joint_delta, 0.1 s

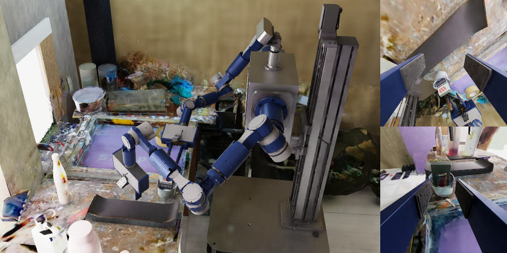R joints -60 81 37 -81 79 42 -54, 385 115 229, 12 92 -38, 99 -14 -3, 38. L joints -142 -47 140 -96 -72 89 -92, 492 373 283, 10 -26 -96, 77 -59 25, 68. Camera 110 1492 1367, 12 -82 -56, -99 -14 0

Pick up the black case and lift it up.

R577462477432416571672507 L501504518487563477547500
